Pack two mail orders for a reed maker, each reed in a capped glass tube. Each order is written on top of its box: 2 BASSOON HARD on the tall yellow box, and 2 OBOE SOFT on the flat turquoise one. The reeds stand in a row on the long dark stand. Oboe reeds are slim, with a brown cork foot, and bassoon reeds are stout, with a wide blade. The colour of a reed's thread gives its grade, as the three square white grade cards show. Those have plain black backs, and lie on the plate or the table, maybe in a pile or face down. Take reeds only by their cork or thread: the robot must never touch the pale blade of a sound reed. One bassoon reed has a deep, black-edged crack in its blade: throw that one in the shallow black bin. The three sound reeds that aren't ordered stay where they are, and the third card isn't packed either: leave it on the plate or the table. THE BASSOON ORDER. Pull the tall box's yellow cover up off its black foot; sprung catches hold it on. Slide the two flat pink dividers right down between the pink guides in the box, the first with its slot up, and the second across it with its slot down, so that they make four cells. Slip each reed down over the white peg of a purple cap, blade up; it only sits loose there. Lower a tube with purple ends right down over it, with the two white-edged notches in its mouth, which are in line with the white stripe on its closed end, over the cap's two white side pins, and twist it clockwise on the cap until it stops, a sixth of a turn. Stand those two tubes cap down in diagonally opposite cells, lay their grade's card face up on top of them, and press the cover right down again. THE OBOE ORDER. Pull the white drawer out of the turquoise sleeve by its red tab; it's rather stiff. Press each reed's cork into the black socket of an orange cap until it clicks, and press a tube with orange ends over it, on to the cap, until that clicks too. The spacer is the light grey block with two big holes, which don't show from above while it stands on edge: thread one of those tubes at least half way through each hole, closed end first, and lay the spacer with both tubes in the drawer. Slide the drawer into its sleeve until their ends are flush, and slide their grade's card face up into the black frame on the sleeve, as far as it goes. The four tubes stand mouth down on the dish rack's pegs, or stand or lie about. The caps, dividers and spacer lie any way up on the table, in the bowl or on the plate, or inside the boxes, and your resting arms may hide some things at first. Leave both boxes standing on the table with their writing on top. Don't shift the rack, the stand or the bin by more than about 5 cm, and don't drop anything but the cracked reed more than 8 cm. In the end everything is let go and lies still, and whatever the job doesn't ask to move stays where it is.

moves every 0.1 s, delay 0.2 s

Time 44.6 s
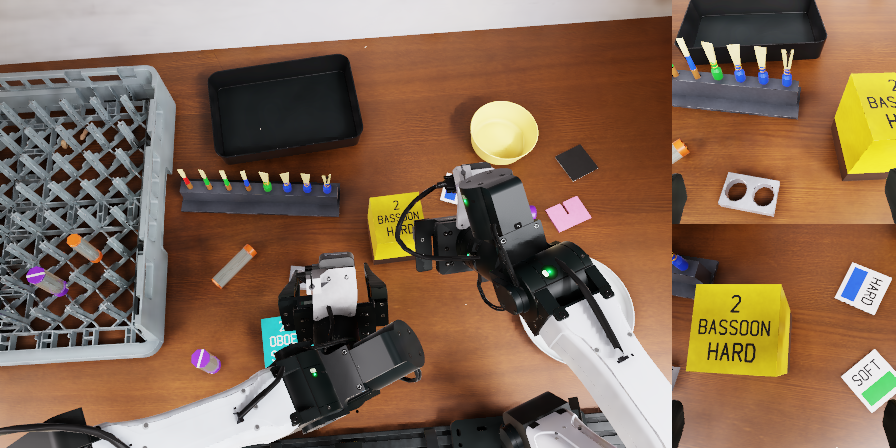C569 R533684323481584550598511519094 L497689308493546588599496510094

R474481513495502500500 L538502505507498496500
R474482513496502500500 L537502506507498496500
R475488513495502499500 L536505506507498496500
R475493512494502497500 L537507507507497495500
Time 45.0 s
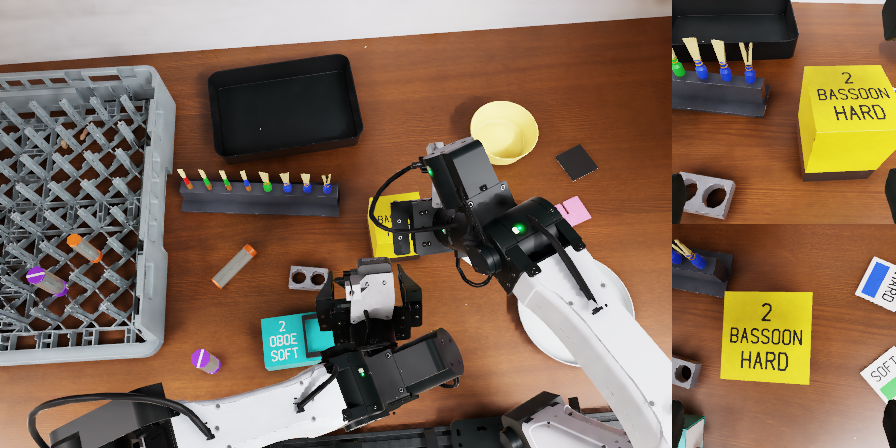C569 R525681326482589541598511518094 L508693309494543590599495509094

R478496511495502497500 L534506506506498496500
R484509511494502495500 L530513507505498497500
R491520511492502493500 L529518509505497497500
R494523511492502492500 L525519508505497499500
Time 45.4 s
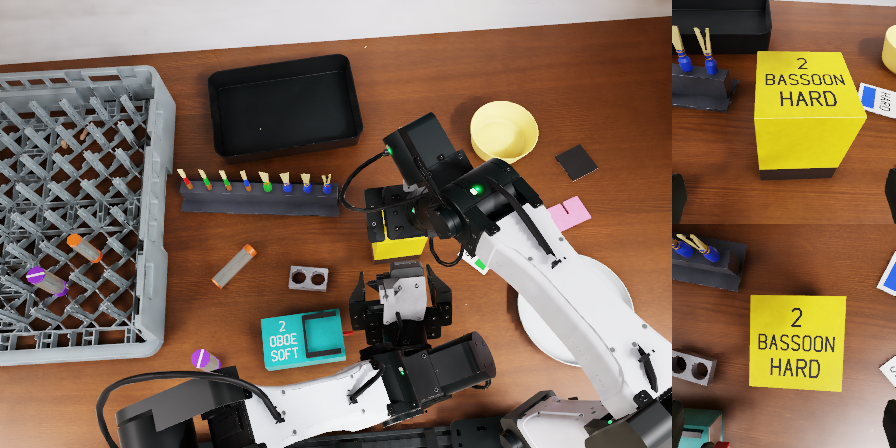C569 R519683327486594532598509516094 L519698311495540591599491509094

R498522510494501493500 L514526508503497501500
R502516509497501495500 L506526508502497502500
R504513509498501496500 L502527509501497503500
R505513509499501496500 L501525508501497503500
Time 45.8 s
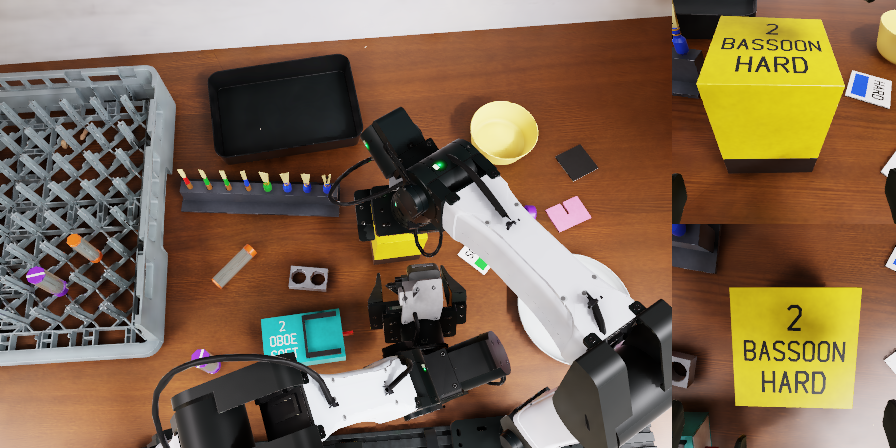C569 R519693328495598521599502514094 L524709312493540591599492511094

R505510509500501497500 L500516508502497502500
R504506508 L497512509502497502500
R504504506 L496509508501497502500
R503504505 L494510508501498503500
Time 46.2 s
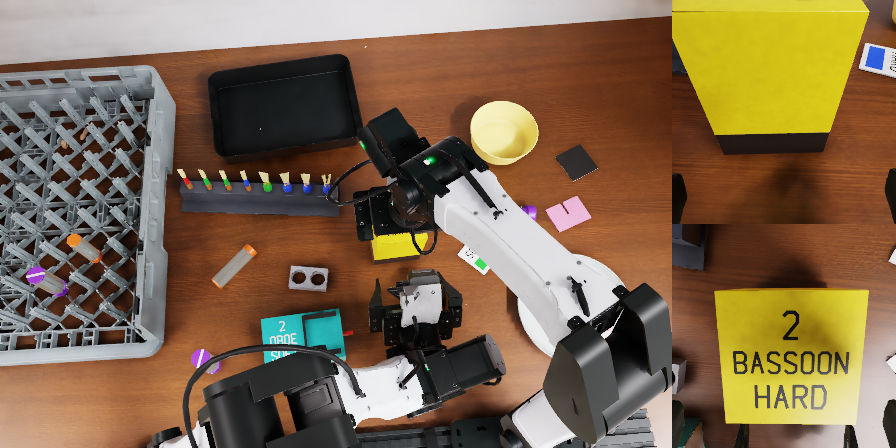C569 R519696329496598519599501514094 L524716313492541591599495511094

R504504505 L494511507501498503500
R504504505 L493512505500498504500
R504504504 L491514504500498506500
R503503503 L491514504500499505500
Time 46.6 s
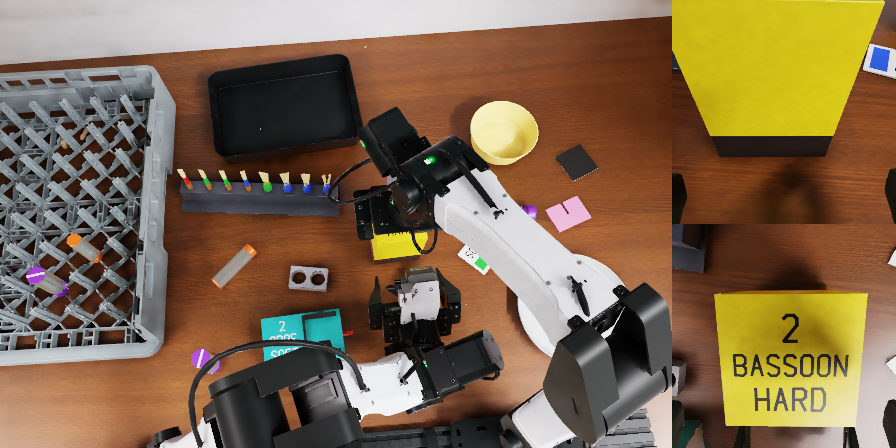C569 R519696330496598520599501513094 L523718314491540591599495513094

R502502502 L490514504500499505500
R501501501 L490512504500499505500
L492511503499499506500
L494508503499499505500
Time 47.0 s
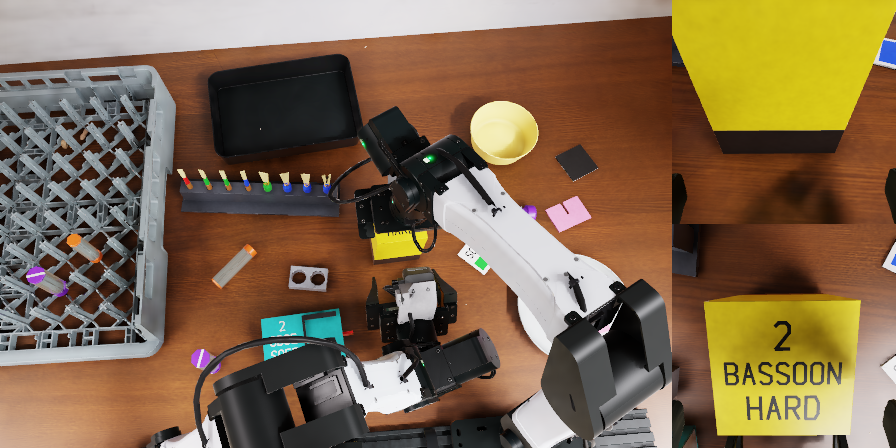C569 R520697331498598520599499513094 L522720315490541591599496513094

L495507502500499504500
L496506503500499503500
L496506503500499503500
L496504502
